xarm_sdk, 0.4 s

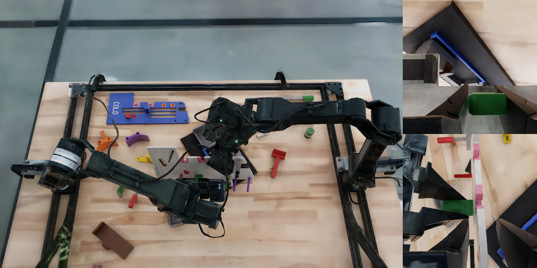R 26 -10 170, -22 55 -80, 90 -21 -39, 24. L -19 30 106, 58 -26 -77, 10 96 -25, 22. Camera -310 11 1041, 43 1 -90, 0 -100 -1
right.set_servo_cartesian([26.1, -9.5, 169.7, -154.1, -26.6, 64.8])
right.set_gripper_position(258)
left.set_servo_cartesian([-19.4, 30.0, 105.5, -162.3, 35.7, -175.2])
left.set_gripper_position(231)

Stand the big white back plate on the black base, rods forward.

right.set_servo_cartesian([25.5, -6.5, 163.5, -154.1, -26.6, 65.5])
right.set_gripper_position(0)
left.set_servo_cartesian([-19.5, 30.1, 105.4, -162.3, 35.7, -175.2])
left.set_gripper_position(6)
